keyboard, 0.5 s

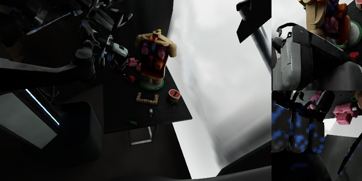R -114 539 659, -6 86 51, -100 -9 4, 42, tips 51 113 75, 54 47 80, 28 80 14, 41 79 -2, 54 79 -14. L -48 222 677, 60 2 80, 43 83 -35, 52, tips 37 -114 76, 38 -35 79, 23 -73 15, 37 -72 0, 52 -72 -12. Camera 630, -1 76 65, 100 2 0

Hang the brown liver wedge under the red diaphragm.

R> d5 f2 w24 q2 l3 z5 L> z5
